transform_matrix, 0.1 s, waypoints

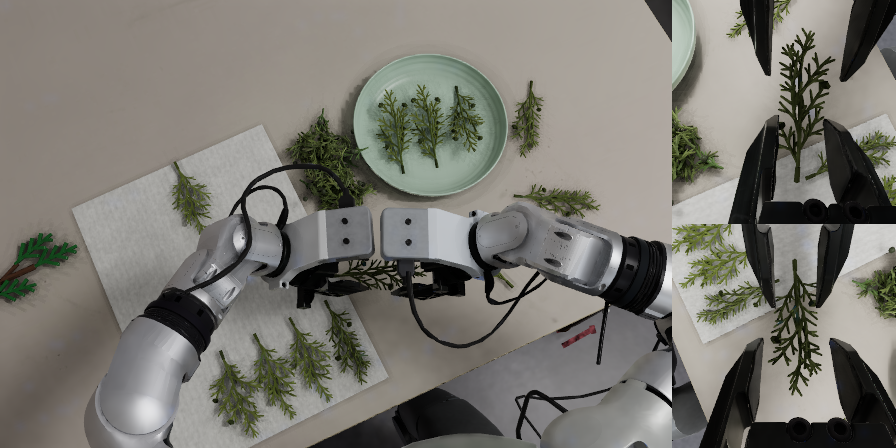R 250 -84 97, 23 60 -77, 93 -37 -1, 44. L 265 -46 84, -27 -68 -68, -93 37 0, 29. Camera 89 54 926, 27 -11 -96, -36 -93 0
right matrix: 0.291 0.929 0.228 0.250 0.713 -0.370 0.596 -0.084 0.638 -0.011 -0.770 0.097; gripper: 0.044
left matrix: -0.251 -0.931 -0.265 0.265 -0.637 0.365 -0.679 -0.046 0.729 -0.001 -0.685 0.084; gripper: 0.029

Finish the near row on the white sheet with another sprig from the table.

right matrix: 0.296 0.926 0.234 0.246 0.709 -0.377 0.596 -0.094 0.640 -0.011 -0.768 0.111; gripper: 0.045
left matrix: -0.249 -0.931 -0.266 0.267 -0.642 0.364 -0.675 -0.035 0.725 0.002 -0.689 0.079; gripper: 0.000
